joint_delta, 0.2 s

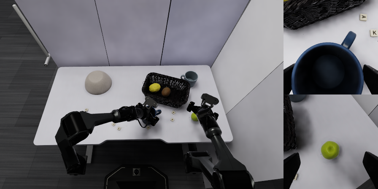R joints 4 59 -32 -27 42 48, 239 -362 165, 51 -31 -80, -52 -85 0, 99. L joints -60 107 -65 24 22 -32, 265 -82 76, 39 -37 -84, -69 -72 -1, 100. Camera -142 -29 946, 53 -1 -85, -1 -100 0

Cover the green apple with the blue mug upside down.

R500500500500500500501 L501501507510498490500
